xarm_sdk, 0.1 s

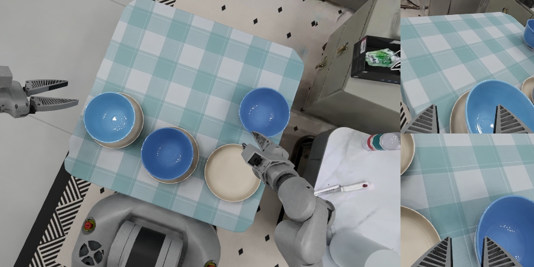R 630 -203 124, 39 32 -86, 91 -27 31, 38. L 582 368 175, 46 -58 -67, -55 -78 30, 71. Camera 526 -60 976, 9 2 -100, 32 -95 1
right.set_servo_cartesian([629.8, -202.5, 124.0, 160.3, -23.4, 81.5])
right.set_gripper_position(267)
left.set_servo_cartesian([582.0, 367.9, 174.7, 156.2, -42.7, -18.6])
left.set_gripper_position(500)

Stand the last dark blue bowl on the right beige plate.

right.set_servo_cartesian([637.2, -203.2, 127.0, 160.1, -23.3, 81.6])
right.set_gripper_position(272)
left.set_servo_cartesian([581.8, 367.7, 174.5, 156.0, -42.7, -18.5])
left.set_gripper_position(505)
